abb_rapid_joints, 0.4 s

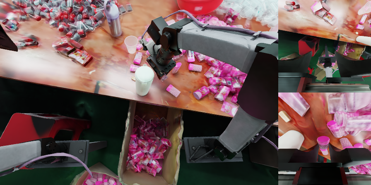R joints 31 117 88 -53 -1 -6, 327 -122 44, 11 8 -99, 60 -80 0, 37. L joints 10 85 110 -87 6 10, 276 356 310, 48 -2 -88, -3 -100 1, 87. Camera 52 1 558, 34 -2 -94, -3 -100 1
T_ROB_R: MoveAbsJ [30.9,116.9,87.7,-53.1,-0.6,-6.2], vmax, fine, tool0;
T_ROB_R: g_MoveTo 36.6;
T_ROB_L: MoveAbsJ [10.3,85.2,109.9,-86.8,6.2,10.4], vmax, fine, tool0;
T_ROB_L: g_MoveTo 87.0;

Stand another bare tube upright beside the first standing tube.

T_ROB_R: MoveAbsJ [21.9,90.9,57.7,-30.2,-10.3,-15.8], vmax, fine, tool0;
T_ROB_R: g_MoveTo 25.5;
